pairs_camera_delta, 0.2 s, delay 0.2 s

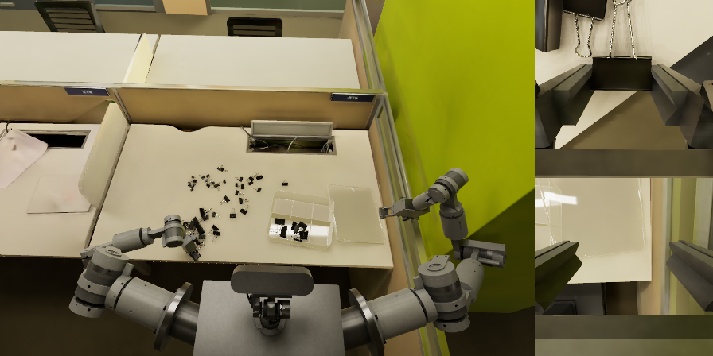R 497 156 1288, -3 32 95, 100 9 0, 74. L -343 340 1460, 0 54 84, 75 56 -36, 48. Camera 1437, 1 -54 -84

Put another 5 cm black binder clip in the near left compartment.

R: rotation rx=+0.0 ry=-0.1 rz=+0.0 | L: position x=-18 y=-2 z=-38 rotation rx=+0.2 ry=-0.5 rz=-0.2 grip=-11
